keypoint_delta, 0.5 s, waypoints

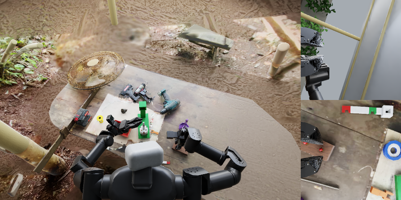R 222 1322 461, -17 99 0, -1 0 100, 25. L -44 1110 561, 84 -54 6, -11 -28 -95, 17. Camera 1357, 2 83 55, 100 -2 0

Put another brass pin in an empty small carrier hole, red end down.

R500503499499499526500499475 L500500500500499496501502504
